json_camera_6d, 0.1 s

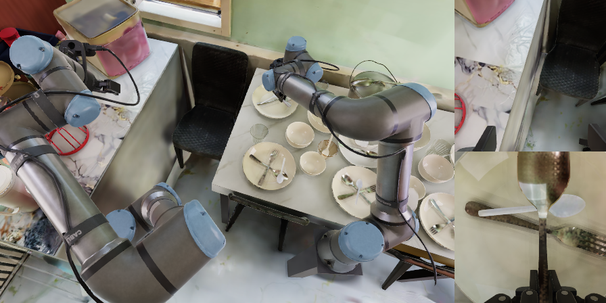R 268 -256 1265, 0 50 87, 86 -45 25, 12. L -395 -190 830, 1 0 100, 100 2 -1, 87. Camera 1049, 0 -49 -87
{"right": {"position": [0.268, -0.256, 1.265], "rotation": [-0.516, -0.743, 0.427, 0.857, -0.449, 0.254], "gripper": 0.012}, "left": {"position": [-0.395, -0.190, 0.830], "rotation": [0.025, -1.000, 0.001, 1.000, 0.025, -0.013], "gripper": 0.087}}

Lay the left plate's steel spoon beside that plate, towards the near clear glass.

{"right": {"position": [0.267, -0.276, 1.232], "rotation": [-0.516, -0.746, 0.421, 0.857, -0.449, 0.253], "gripper": 0.000}, "left": {"position": [-0.395, -0.190, 0.830], "rotation": [0.025, -1.000, 0.001, 1.000, 0.025, -0.013], "gripper": 0.087}}
